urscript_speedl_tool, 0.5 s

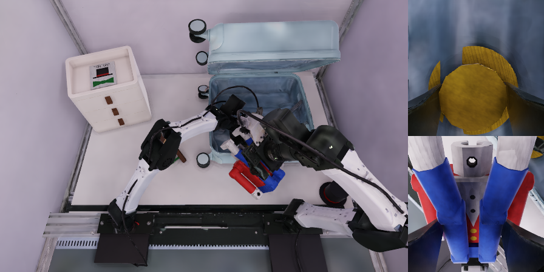R 138 672 316, -44 82 37, 64 0 77, 67. L 140 926 549, 69 72 4, 5 0 -100, 71. Camera 971, -3 85 52, 100 4 0

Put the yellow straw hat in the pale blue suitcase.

speedl(in_tool([-0.003, 0.001, 0.003, -0.01, -0.01, 0.01]), a=5) # right
rq_move(176) # right
speedl(in_tool([0.000, -0.001, -0.001, 0.00, 0.00, 0.00]), a=5) # left
rq_move(0) # left
